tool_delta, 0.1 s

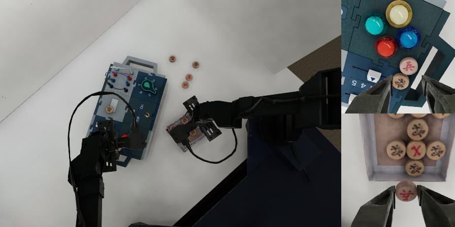R 105 819 107, 2 100 0, -56 1 83, 24. L -186 773 21, 1 100 -1, 11 -1 -99, 33. Camera 904, 0 99 17, 100 0 0

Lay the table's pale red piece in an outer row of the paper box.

R510499502499502498494 L500500500500500500501
